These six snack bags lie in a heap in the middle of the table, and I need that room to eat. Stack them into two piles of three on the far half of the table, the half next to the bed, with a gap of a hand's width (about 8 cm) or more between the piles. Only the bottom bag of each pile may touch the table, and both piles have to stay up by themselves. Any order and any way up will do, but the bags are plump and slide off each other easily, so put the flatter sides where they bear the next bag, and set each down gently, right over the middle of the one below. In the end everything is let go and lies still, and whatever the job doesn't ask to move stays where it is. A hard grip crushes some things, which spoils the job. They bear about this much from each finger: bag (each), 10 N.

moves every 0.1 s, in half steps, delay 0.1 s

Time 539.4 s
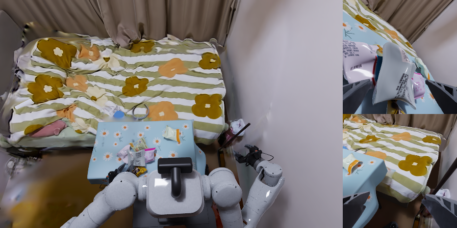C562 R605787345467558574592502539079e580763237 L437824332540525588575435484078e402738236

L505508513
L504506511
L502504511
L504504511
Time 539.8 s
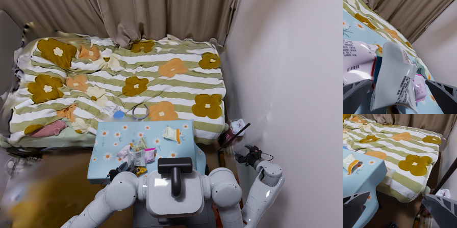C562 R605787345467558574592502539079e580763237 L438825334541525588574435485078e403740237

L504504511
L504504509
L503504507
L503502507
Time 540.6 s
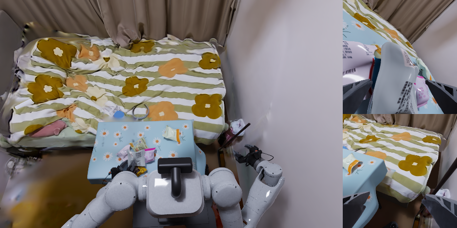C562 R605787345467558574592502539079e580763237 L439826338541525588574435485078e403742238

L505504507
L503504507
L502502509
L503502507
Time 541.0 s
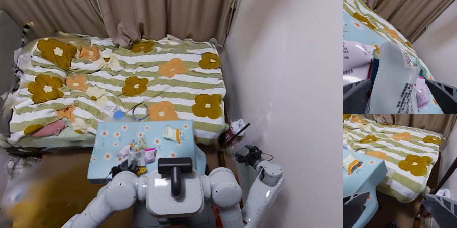C562 R605787345467558574592502539079e580763237 L440827339541525588574435485078e403744238

L501502504500500498495
L500502502500502498495
L498500502500500500495
L500500500500500500495
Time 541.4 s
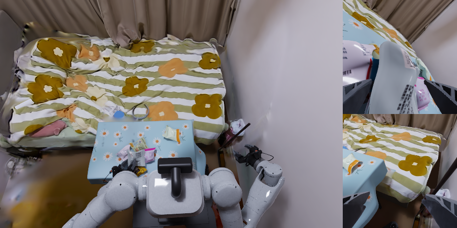C562 R605787345467558574592502539079e580763237 L440827339541525588574434484073e404744239

L500500500500500500495
L500500500500500500495
L500500500500500500495
L500500500500500500495
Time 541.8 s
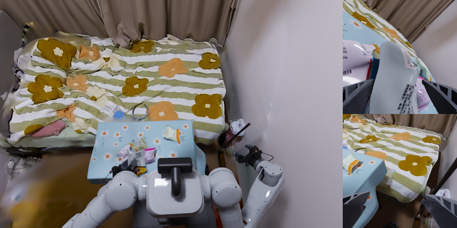C562 R605787345467558574592502539079e580763237 L440827339541525588574434484066e404744239

L500500500500500500495
L500500502500500500495
L500500500500500500495
L500500500500500500495
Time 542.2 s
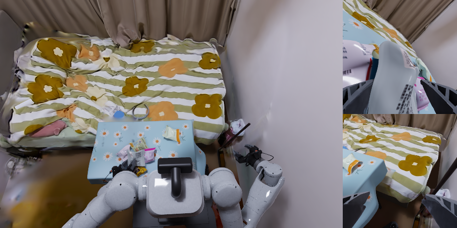C562 R605787345467558574592502539079e580763237 L440827339541525588574434484063e404744239

L500500500500500500508
hold
hold
hold
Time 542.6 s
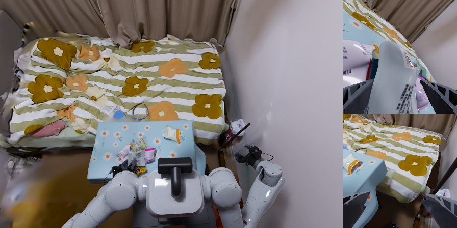C562 R605787345467558574592502539079e580763237 L440827339541525588574434484063e403743239

hold
L500488500
L500476500
L500468500
L500468500
L500470500
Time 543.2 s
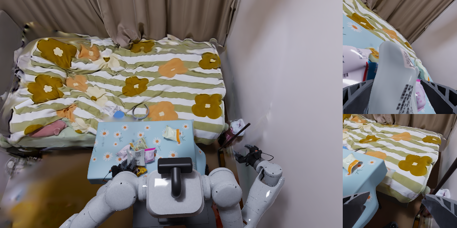C562 R605787345467558574592502539079e580763237 L440822339541525588574434484063e401740238

L500470500
L500468500
L500468500
L502468500
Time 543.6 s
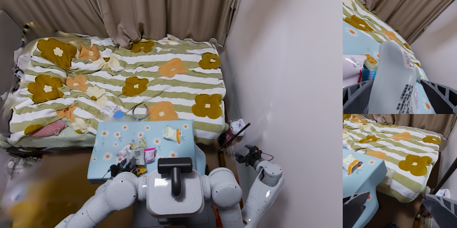C562 R605787345467558574592502539079e580763237 L440816339541525588574434484063e399735238

L502468500
L500478500
L500478500
L500474500
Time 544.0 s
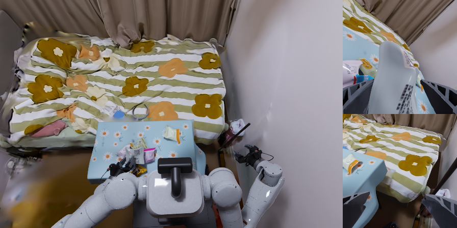C562 R605787345467558574592502539079e580763237 L440811339541525588574434484063e398730237

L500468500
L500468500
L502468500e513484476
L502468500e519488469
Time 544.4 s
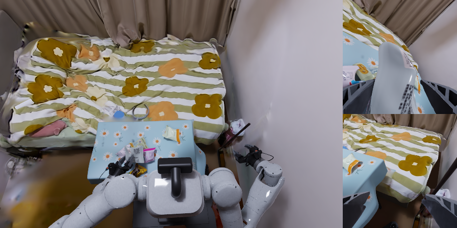C562 R605787345467558574592502539079e580763237 L440805339542525587573434484061e398726236

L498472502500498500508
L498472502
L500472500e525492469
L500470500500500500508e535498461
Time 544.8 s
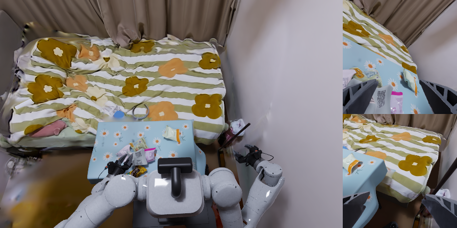C562 R605787345467558574592502539079e580763237 L440800339541526587573434485060e401723231

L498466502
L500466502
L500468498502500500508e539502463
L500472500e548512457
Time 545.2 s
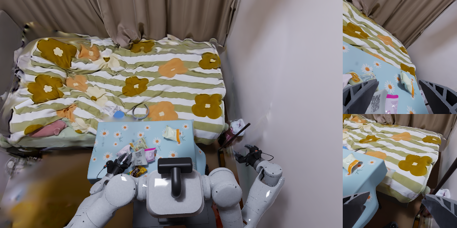C562 R605787345467558574592502539079e580763237 L441794339541526587573434485058e406722226

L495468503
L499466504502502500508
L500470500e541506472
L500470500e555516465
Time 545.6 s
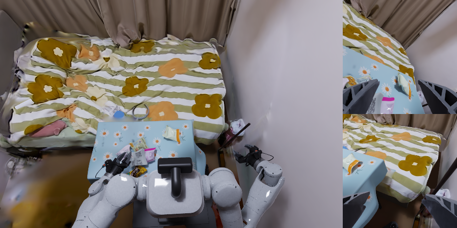C562 R605787345467558574592502539079e580763237 L441789339542526587573434484056e412722220

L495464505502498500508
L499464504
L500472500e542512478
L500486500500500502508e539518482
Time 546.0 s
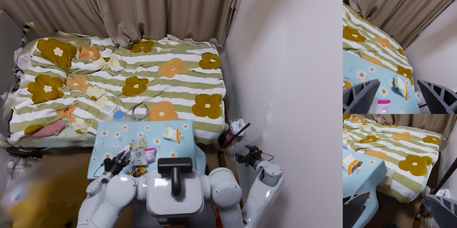C562 R605787345467558574592502539079e580763237 L441783339542526587573433485054e419723216

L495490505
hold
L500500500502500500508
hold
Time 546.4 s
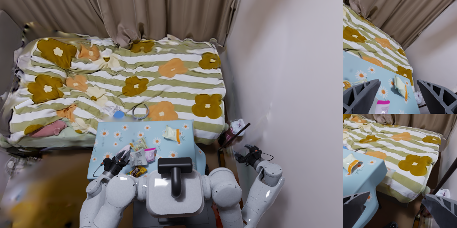C562 R605787345467558574592502539079e580763237 L440782340541525588573434484052e422725214

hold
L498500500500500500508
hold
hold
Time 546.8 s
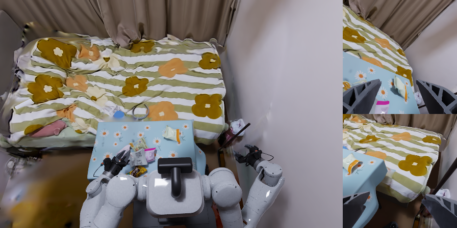C562 R605787345467558574592502539079e580763237 L440782340541525588573434484050e422725214

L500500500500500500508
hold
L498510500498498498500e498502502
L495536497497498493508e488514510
